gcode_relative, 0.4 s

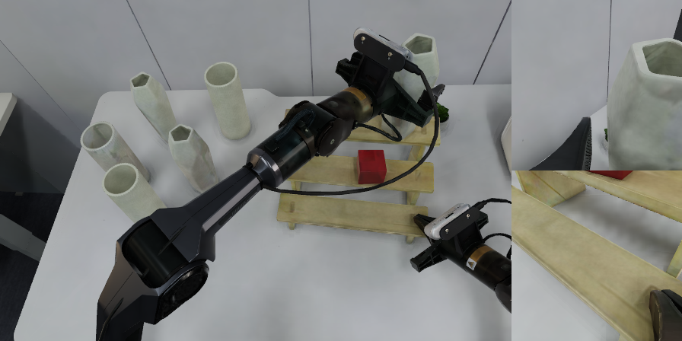R 344 -190 65, 71 51 -49, 60 -80 2, 0. L 481 -135 336, 69 -65 -32, -68 -73 1, 99. Camera 5 -2 862, 49 17 -86, 8 -99 -14

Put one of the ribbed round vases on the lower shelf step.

T2 G91 G1 X-30.9 Y39.1 Z-3.0 A0.9 B0.8 C0.8 S99.0
